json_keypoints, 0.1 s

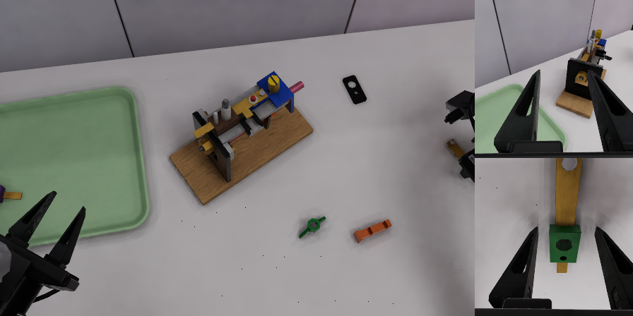R 337 -404 17, 4 2 -100, 43 -90 0, 49. L 282 228 256, 81 -58 0, -58 -81 1, 40. Camera 71 47 912, 36 -5 -93, -14 -99 0
{"right": {"points": [332.8, -406.3, 136.7, 322.5, -372.7, 16.8, 352.0, -435.1, 16.7]}, "left": {"points": [184.4, 297.8, 255.5, 264.8, 203.9, 256.0, 299.5, 252.6, 255.7]}}

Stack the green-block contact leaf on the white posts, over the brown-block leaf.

{"right": {"points": [332.2, -404.9, 132.7, 322.0, -371.1, 13.1, 350.5, -432.4, 12.4]}, "left": {"points": [184.5, 298.0, 255.6, 265.0, 204.2, 256.1, 299.6, 252.8, 255.8]}}
